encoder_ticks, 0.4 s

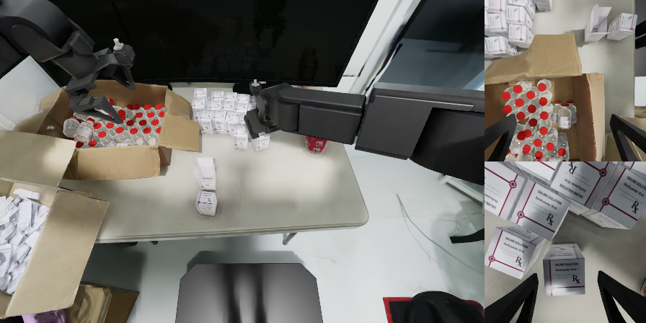R joints -58 15 89 -75 -73 -40 56, 614 -36 82, 24 9 -97, 37 -93 0, 62. L joints 62 -48 -61 68 70 -76 -71, 573 286 241, -1 -33 -95, -100 3 0, 99. Torso joints 40. Base. Camera 220 25 591, 49 0 -87, -1 -100 0
1391,2222,3057,1198,1213,1596,2688,62,2752,1503,1355,2825,2849,1180,1238,99,40,0,0,2048

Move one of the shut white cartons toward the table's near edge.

1399,2216,3058,1216,1213,1606,2677,62,2752,1503,1355,2825,2849,1180,1238,99,40,0,0,2048
